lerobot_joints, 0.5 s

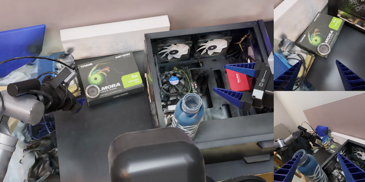R joints 20 -68 -52 -121 -142 63 -120, 321 -247 462, 53 83 -19, 76 -56 -33, 90. L joints -34 43 -17 -97 61 65 116, 496 142 147, 46 -51 -73, -80 -60 -9, 85. Camera -70 30 1332, 41 -7 -91, -16 -99 0
{"right_j1.pos": 20.2, "right_j2.pos": -68.0, "right_j3.pos": -51.9, "right_j4.pos": -121.2, "right_j5.pos": -141.8, "right_j6.pos": 63.1, "right_j7.pos": -119.9, "right_grip.pos": 87, "left_j1.pos": -34.3, "left_j2.pos": 43.0, "left_j3.pos": -16.8, "left_j4.pos": -97.1, "left_j5.pos": 61.1, "left_j6.pos": 65.0, "left_j7.pos": 116.4, "left_grip.pos": 83}

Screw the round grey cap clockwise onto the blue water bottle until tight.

{"right_j1.pos": 14.8, "right_j2.pos": -64.1, "right_j3.pos": -45.8, "right_j4.pos": -120.9, "right_j5.pos": -145.8, "right_j6.pos": 63.2, "right_j7.pos": -125.3, "right_grip.pos": 77, "left_j1.pos": -43.4, "left_j2.pos": 40.8, "left_j3.pos": -20.7, "left_j4.pos": -85.8, "left_j5.pos": 65.2, "left_j6.pos": 69.9, "left_j7.pos": 124.2, "left_grip.pos": 79}
